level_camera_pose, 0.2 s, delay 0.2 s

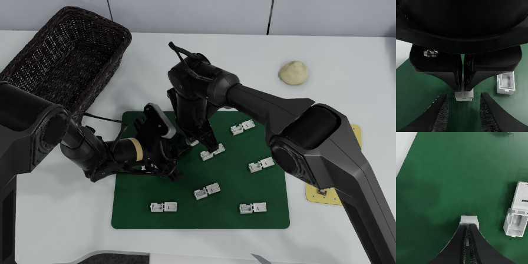R -18 836 477, -1 100 2, 55 2 -84, 3. L -40 841 460, 68 58 45, 55 1 -83, 29. Camera 866, -1 86 50, 100 1 0
R496709369499600502555502416003 L490710365568558545555501417029

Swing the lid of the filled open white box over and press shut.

R502705368501600500553499415023 L490709364568558544553501415030
